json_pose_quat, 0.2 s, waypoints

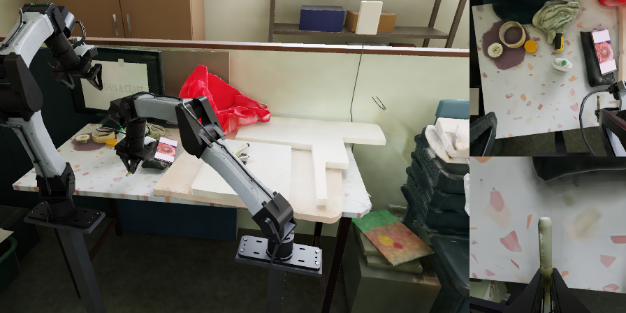R 204 199 53, 1 25 -97, -3 -97 -25, 9. L 273 357 302, 46 -1 -89, 1 -100 1, 98. Camera -603 -332 630, 84 19 -50, 23 -97 1
{"right": {"position": [0.204, 0.199, 0.053], "rotation": [0.126, -0.992, 0.015, -0.002], "gripper": 0.009}, "left": {"position": [0.273, 0.357, 0.302], "rotation": [0.005, 0.972, 0.009, 0.235], "gripper": 0.098}}

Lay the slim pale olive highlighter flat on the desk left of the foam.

{"right": {"position": [0.197, 0.198, 0.015], "rotation": [0.094, -0.996, 0.007, 0.000], "gripper": 0.004}, "left": {"position": [0.273, 0.357, 0.303]}}
